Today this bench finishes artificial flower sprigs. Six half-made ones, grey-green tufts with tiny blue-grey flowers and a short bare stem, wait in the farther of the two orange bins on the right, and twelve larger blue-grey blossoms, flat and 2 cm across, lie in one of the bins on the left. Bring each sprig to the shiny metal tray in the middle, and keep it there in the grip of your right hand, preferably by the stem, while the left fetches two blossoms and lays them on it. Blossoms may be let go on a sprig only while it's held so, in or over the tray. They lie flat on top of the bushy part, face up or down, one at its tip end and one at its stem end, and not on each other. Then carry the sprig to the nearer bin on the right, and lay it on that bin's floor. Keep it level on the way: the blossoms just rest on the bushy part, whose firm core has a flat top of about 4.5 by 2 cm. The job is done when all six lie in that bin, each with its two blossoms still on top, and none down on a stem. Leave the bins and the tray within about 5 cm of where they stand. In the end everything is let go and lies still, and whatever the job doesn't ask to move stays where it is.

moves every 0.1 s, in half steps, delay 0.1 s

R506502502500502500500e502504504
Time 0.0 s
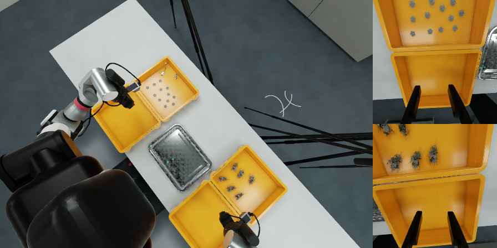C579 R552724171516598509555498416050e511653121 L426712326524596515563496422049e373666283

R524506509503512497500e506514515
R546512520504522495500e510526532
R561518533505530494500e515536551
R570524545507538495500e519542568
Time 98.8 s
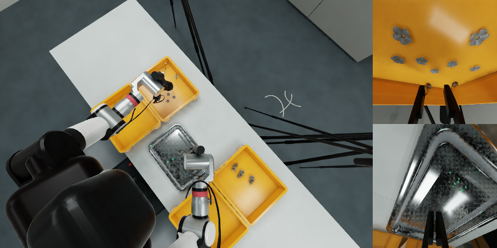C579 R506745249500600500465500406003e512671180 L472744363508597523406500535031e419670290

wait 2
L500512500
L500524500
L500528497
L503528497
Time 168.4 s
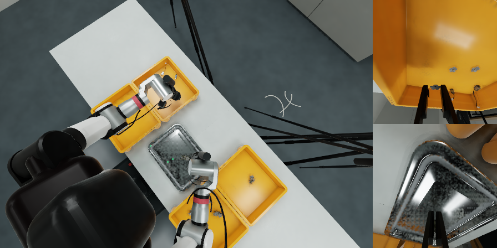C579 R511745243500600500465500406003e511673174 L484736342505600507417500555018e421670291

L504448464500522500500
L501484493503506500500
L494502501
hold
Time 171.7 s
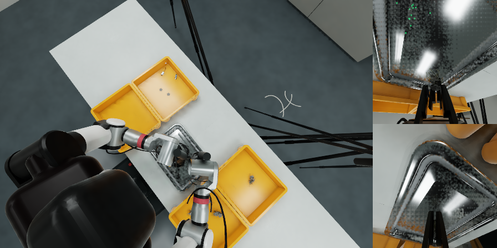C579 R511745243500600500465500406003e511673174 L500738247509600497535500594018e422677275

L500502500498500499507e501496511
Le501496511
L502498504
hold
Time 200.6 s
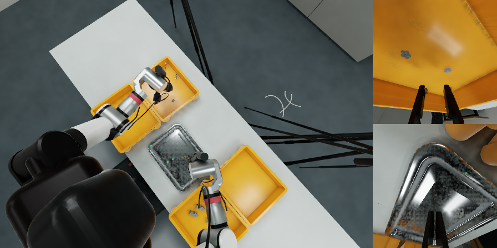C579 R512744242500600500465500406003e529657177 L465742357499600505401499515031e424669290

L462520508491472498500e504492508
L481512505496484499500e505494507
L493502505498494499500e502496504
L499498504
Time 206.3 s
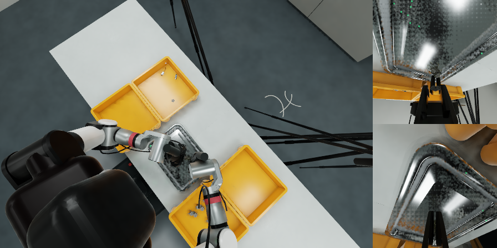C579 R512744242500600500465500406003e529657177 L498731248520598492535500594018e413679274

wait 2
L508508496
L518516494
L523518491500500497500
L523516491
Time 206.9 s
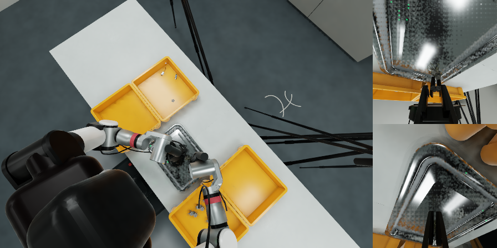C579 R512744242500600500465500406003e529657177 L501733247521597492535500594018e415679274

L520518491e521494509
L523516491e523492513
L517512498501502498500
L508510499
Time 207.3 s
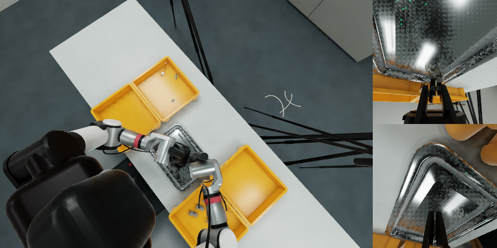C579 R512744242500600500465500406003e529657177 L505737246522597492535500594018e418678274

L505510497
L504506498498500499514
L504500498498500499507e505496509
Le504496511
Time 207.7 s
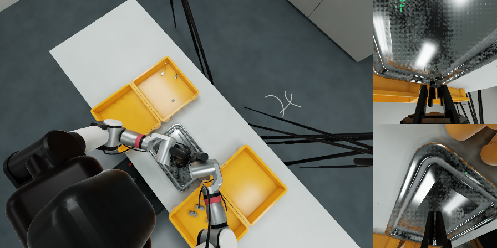C579 R512744242500600500465500406003e529657177 L505738245522597491535501594028e419678275

hold
hold
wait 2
L492482504
L485464506
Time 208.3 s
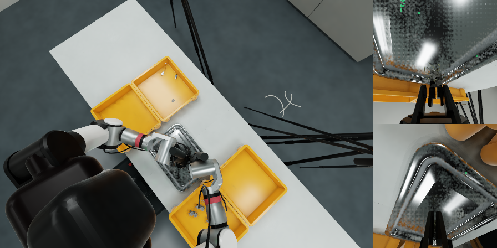C579 R512744242500600500465500406003e529657177 L505736245523597491535500594026e418678276

L473434511502500501507
L462410515502500501507
L478442511
L493486505
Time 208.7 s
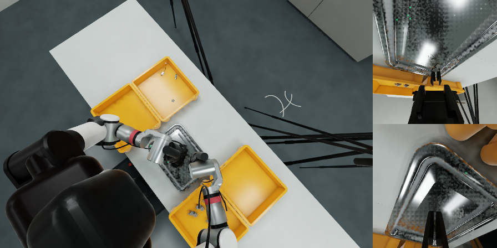C579 R512744242500600500465500406003e529657177 L500723247523597492535500594032e416677280

hold
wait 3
L503504515500494503500e499500502
L513514563503476505500e505496507
L525524624505454509500e511492515
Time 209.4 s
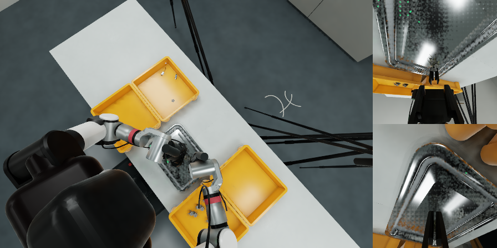C579 R512744242500600500465500406003e529657177 L500725253520598494528500596032e416676281

L526528679507436514500e518486522
L513526716506420515500e521482528
L491522731502408517500e523480529
L463520727497404516500e521478531
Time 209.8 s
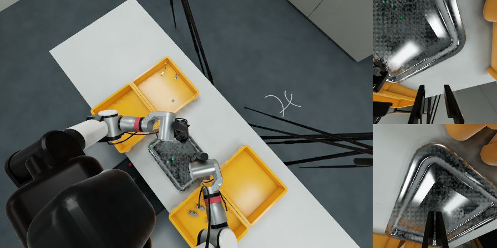C579 R512744242500600500465500406003e529657177 L502731295509600505472498596032e420673286

L441518706493404512500e520476529
L425516672488408511500e518478528
L422516632485416509500e516478524
L431514593485430506500e513480521
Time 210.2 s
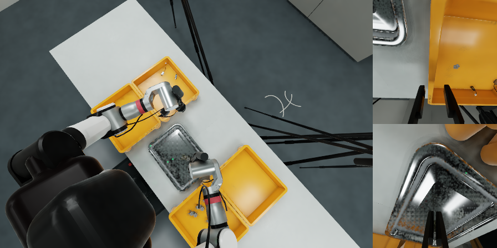C579 R512744242500600500465500406003e529657177 L487735331498600499418499558032e423669291

L446512559488448505500e510484516
L469508531492470504500e508490509
L491502511497490500500e505496504
hold
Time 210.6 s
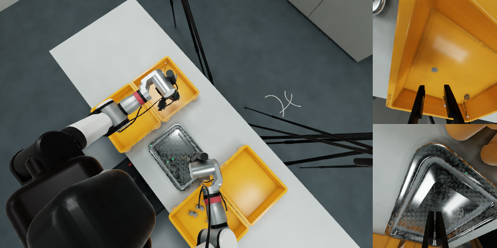C579 R512744242500600500465500406003e529657177 L480737339496600492407500536032e425666294

hold
hold
hold
L501510498
L501524498
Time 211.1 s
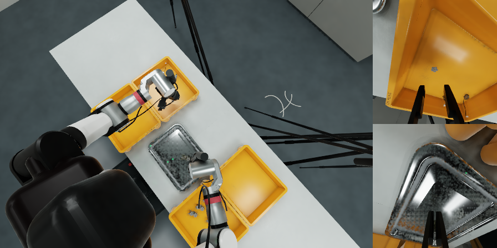C579 R512744242500600500465500406003e529657177 L480738339497600492406500535032e425666294

L500530497
L503528497
L505528497
L505520497
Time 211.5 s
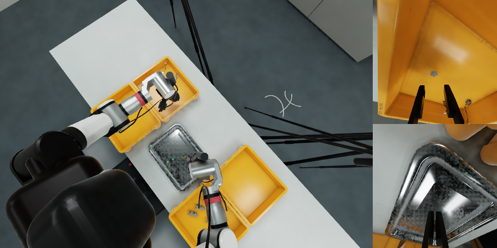C579 R512744242500600500465500406003e529657177 L480744339497600492406500535032e426666293

L504518498
L504524498
L503528497
L504528495
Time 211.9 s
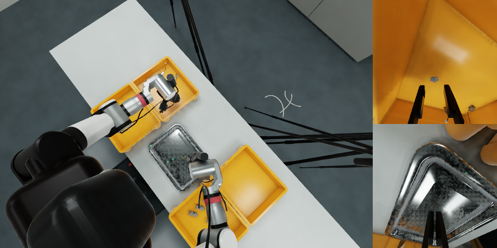C579 R512744242500600500465500406003e529657177 L480749339497600492406500535032e429666293

L504528498
L504518498
L504510498
L504508498
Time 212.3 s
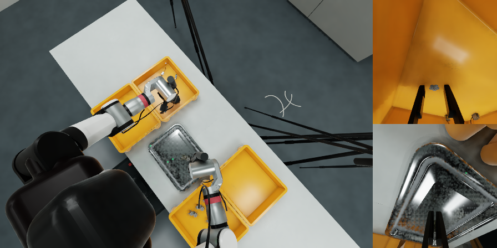C579 R512744242500600500465500406003e529657177 L480753339497600492406500535032e431665293

L503506497500500500481
L504502498500500500481
L503500497500500500489
hold
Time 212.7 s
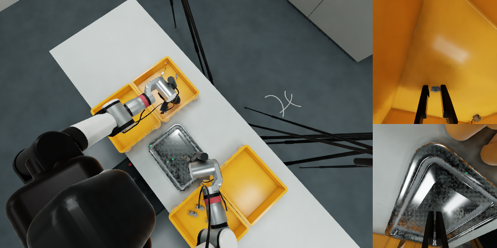C579 R512744242500600500465500406003e529657177 L480754339497600492406500535018e432664293

hold
hold
L498484499499502502506
L500466500
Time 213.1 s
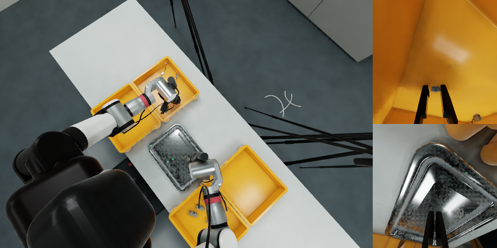C579 R512744242500600500465500406003e529657177 L480753338496600491407499536018e430665292

L503432497
L503408487
L507402467501516498500
L511408446501532498500
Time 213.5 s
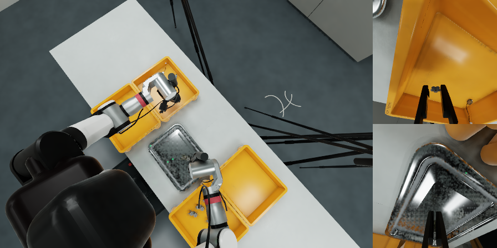C579 R512744242500600500465500406003e529657177 L481736334496600492408499540018e425667292

L507450464501522498500
L501486493501506498500
L496500502
hold
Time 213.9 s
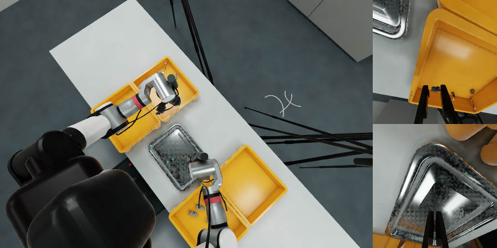C579 R512744242500600500465500406003e529657177 L482730330496600492412500548018e422669291

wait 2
L505500491500508500500e498502499
L518504466503524500500e499506492
L533510429504546501500e500512482
L549514387506566499500e500518472
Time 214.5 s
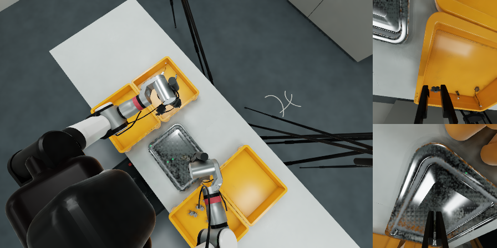C579 R512744242500600500465500406003e529657177 L485730323494600495423498563018e422670289

L553514354504582498500e501522464
L549514325503592497500e499522460
L538510303501594493500e496522458
L523504296498592490500e493522458
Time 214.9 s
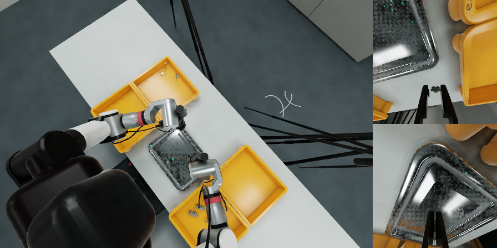C579 R512744242500600500465500406003e529657177 L495732289496600502477497597018e422674282

L507498303495586491500e493518461
L496492326495574491500e495514465
L490490365495556491500e495512472
L491494417495532493500e496506483
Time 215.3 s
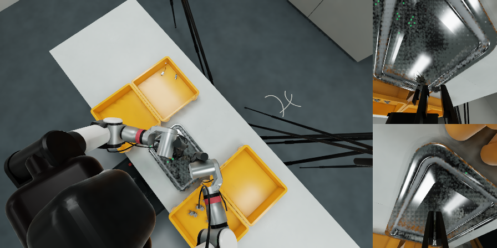C579 R512744242500600500465500406003e529657177 L495731253503600499530500595018e421677276

L497498466497512497500e498502493
L501498493
hold
hold
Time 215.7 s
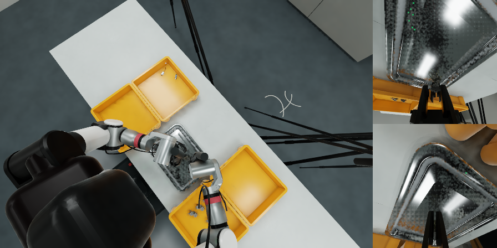C579 R512744242500600500465500406003e529657177 L494731250504600498535500594018e420678274

hold
L507510495
L512520495
L515524494502500501500
L515524494e521490512
L514522493e522488518
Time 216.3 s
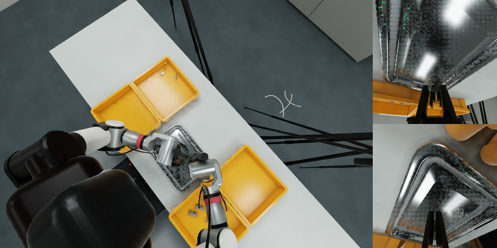C579 R512744242500600500465500406003e529657177 L497736248504600497535501594018e422678274

L507518504
L503514503
L502506501502500501514
L500502500502500501508
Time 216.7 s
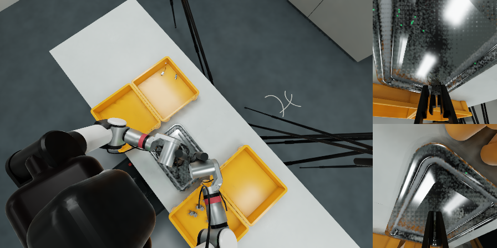C579 R512744242500600500465500406003e529657177 L498739248503600498535500594022e424677275

hold
hold
hold
hold
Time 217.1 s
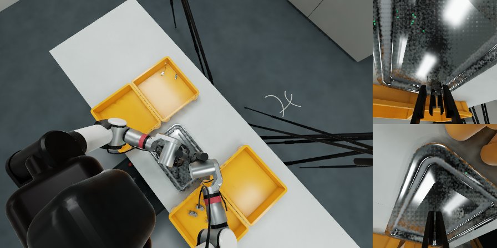C579 R512744242500600500465500406003e529657177 L498739248503600499535500594026e424676276

hold
L500482500
L500464500
L502430501498500499506e513484531
L499408504500500500506e522476542
L486402530
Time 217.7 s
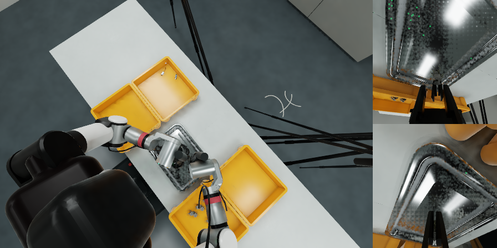C579 R512744242500600500465500406003e529657177 L497726248502600498535501594031e425674280

L469406547
L456414562
L451418566e468456583
L470454543e479464563
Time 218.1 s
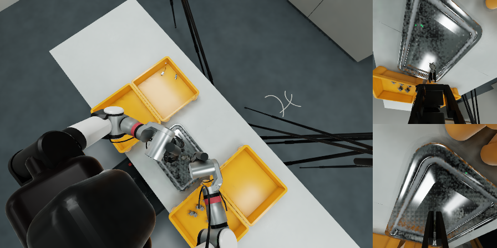C579 R512744242500600500465500406003e529657177 L488708258502600497535502594031e424670289

L495484522
hold
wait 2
R499498492e500502490
R502488466501502506498e502506457
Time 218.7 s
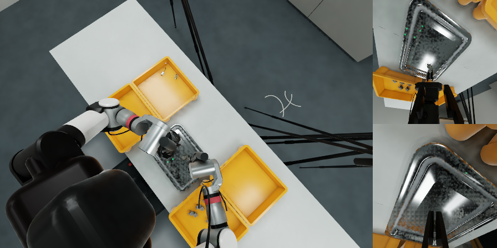C579 R511744242500600500465500406003e529657173 L487706260503600499535500594031e422667294

R509476432502506510498e500506415
R522464401502506510498e499500382
R530452382502504504498e492490369
R538446376500502497498e486476369
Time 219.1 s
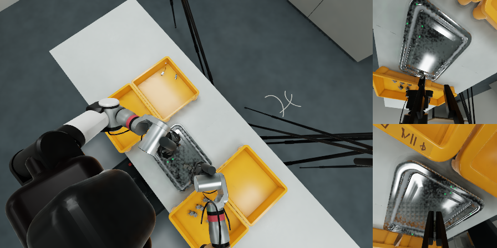C579 R515737224495600502462500407003e528656156 L488706260503600499535500594031e422667295

R536446382498496493498e483466385
R528452404496494492498e485466412
R516468440498496493498e489476447
R505488475e495490478
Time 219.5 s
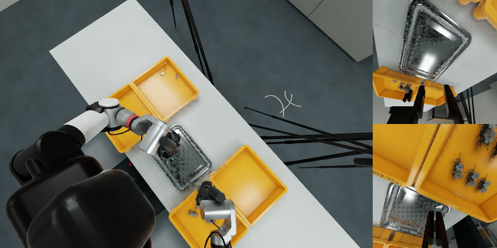C579 R521727205500600500465500406003e526651137 L488706260503600499535500594031e422667295

R501498493
hold
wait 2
R503502500e497502500
R508506496e491508495
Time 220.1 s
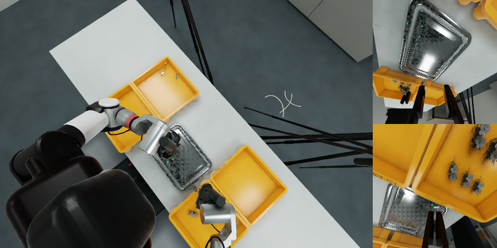C579 R522727204500600500466500406003e525651134 L488706260503600499535500594031e422667295

R516512490503498503498e482514488
R524518481506496502498e471518479
R530524467506498502498e462520474
R534530450e454522467
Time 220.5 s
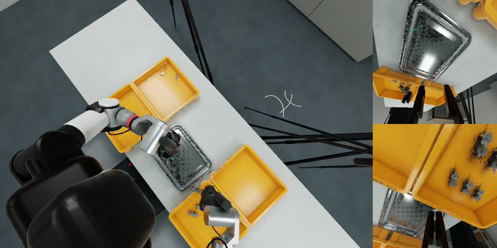C579 R527730200500600504469504405003e520654131 L488706260503600499535500594031e422667295

R538534433503502503498e447520464
R536536416e441516462
R531538396e438512459
R524536383498504499498e434508458
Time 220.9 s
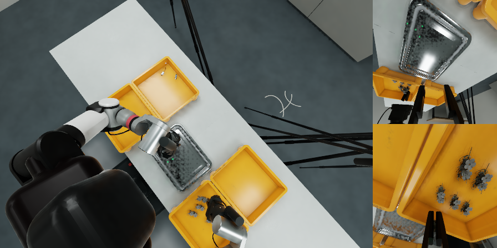C579 R535737183499600506470505405003e509657124 L488706260503600499535500594031e422667295

R516534371496506499498e434504461
R506528370494506501498e437500466
R498522377494506501498e445496470
R494516391494506501498e452494476
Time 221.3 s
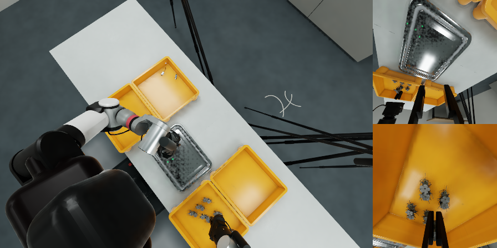C579 R537743158500600503469503405003e497657117 L488706260503600499535500594031e422667295

R490510414494504501498e464496483
R491506448e479498491
R494504479e491500498
R498502496
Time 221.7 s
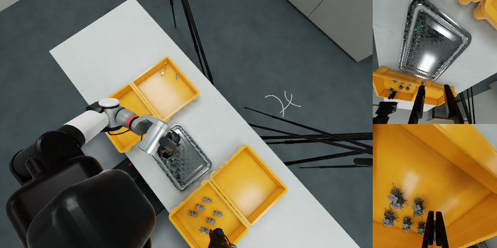C579 R536744146500600500467500406003e492656114 L488706260503600499535500594031e422667295

hold
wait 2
R499512502
R499524502
R497530503
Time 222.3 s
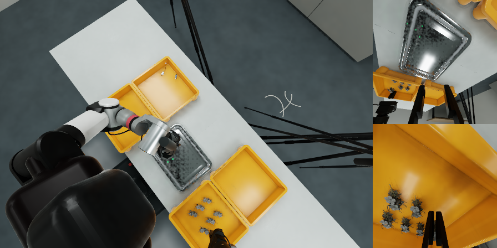C579 R536746145500600500467500406003e492657115 L488706260503600499535500594031e422667295

R497530503
R499530502
R499528502
R497520503
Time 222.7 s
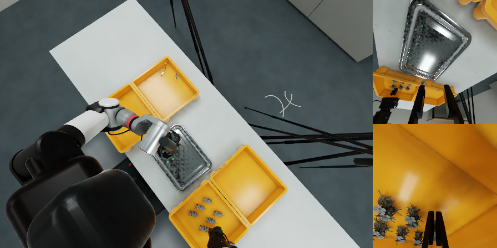C579 R536752145500600500467500406003e492659117 L488706260503600499535500594031e422667295

R497514503
R499508502499500502514
R499504502499500502514
R500502503500500500510
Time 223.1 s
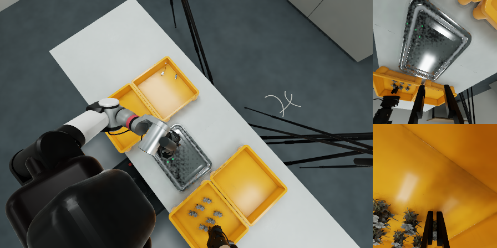C579 R536754146500600500467500406015e492660118 L488706260503600499535500594031e422667295

hold
hold
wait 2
R499480502
R500462500
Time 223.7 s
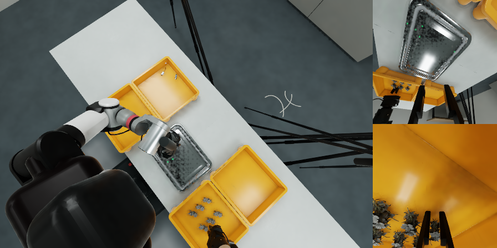C579 R536753146500600500466500406016e492659117 L488706260503600499535500594031e422667295

R504428495500500500521
R503406497500500500521
R504402495500498497511
R502406494
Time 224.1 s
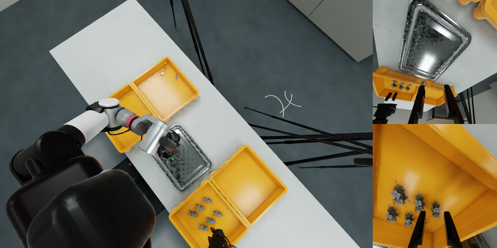C579 R536736146500600501467500406036e492654113 L488706260503600499535500594031e422667295

R502444494
R504482495
hold
hold
